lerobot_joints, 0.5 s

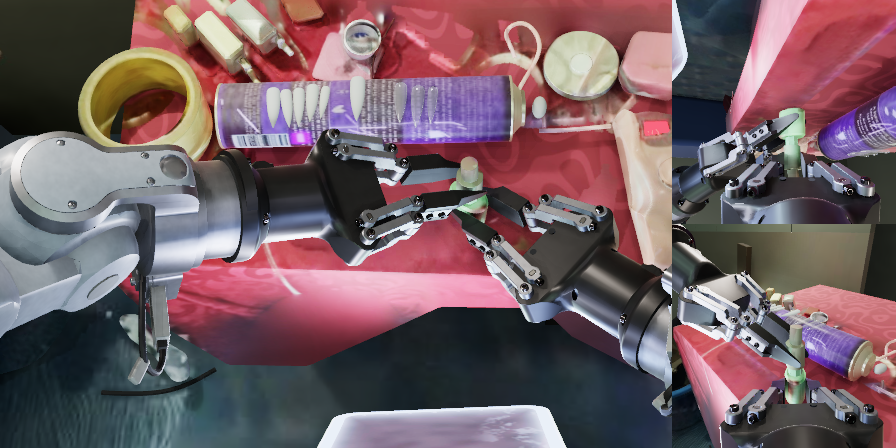R joints -47 69 3 79 14 -14 -31, 589 -20 15, 62 67 -40, 73 -68 0, 22. L joints -18 -60 99 -67 96 21 -27, 587 -22 55, 29 -84 -45, 94 33 -1, 18. Camera 299 2 704, 37 10 -93, 4 -99 -10
{"right_j1.pos": -47.0, "right_j2.pos": 68.7, "right_j3.pos": 2.7, "right_j4.pos": 78.7, "right_j5.pos": 14.4, "right_j6.pos": -13.9, "right_j7.pos": -31.3, "right_grip.pos": 24, "left_j1.pos": -18.2, "left_j2.pos": -59.7, "left_j3.pos": 98.8, "left_j4.pos": -66.7, "left_j5.pos": 96.2, "left_j6.pos": 21.4, "left_j7.pos": -26.5, "left_grip.pos": 21}

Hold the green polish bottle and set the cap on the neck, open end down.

{"right_j1.pos": -47.0, "right_j2.pos": 68.7, "right_j3.pos": 2.7, "right_j4.pos": 78.7, "right_j5.pos": 14.4, "right_j6.pos": -13.9, "right_j7.pos": -31.3, "right_grip.pos": 0, "left_j1.pos": -17.1, "left_j2.pos": -59.5, "left_j3.pos": 97.3, "left_j4.pos": -66.1, "left_j5.pos": 97.4, "left_j6.pos": 21.0, "left_j7.pos": -26.7, "left_grip.pos": 0}
